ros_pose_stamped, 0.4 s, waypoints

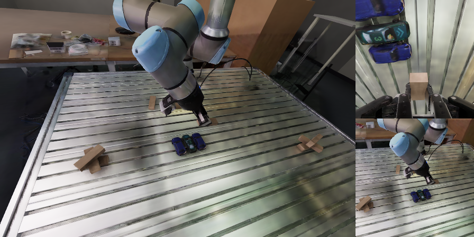R 403 -32 69, 4 62 -78, -100 7 1, 24. Camera 688 -270 415, -64 29 -72, 29 95 12
pose: {position: {x: 0.4031, y: -0.0316, z: 0.0686}, orientation: {x: -0.641, y: 0.693, z: 0.228, w: 0.237}}
gripper: {position: 0.0245}

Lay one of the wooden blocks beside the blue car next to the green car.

pose: {position: {x: 0.4149, y: -0.0065, z: 0.0589}, orientation: {x: -0.655, y: 0.647, z: 0.278, w: 0.275}}
gripper: {position: 0.0000}
